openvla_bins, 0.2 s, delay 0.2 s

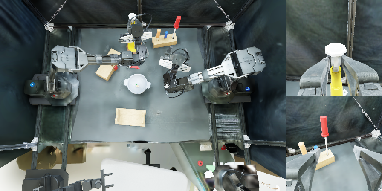R 176 -232 884, 27 -90 35, 96 27 -4, 59. L -53 -373 871, -18 -96 21, 98 -17 5, 16. Camera 1058, 1 -21 -98

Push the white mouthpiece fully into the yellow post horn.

128 128 128 128 128 128 254 128 129 133 125 127 128 0
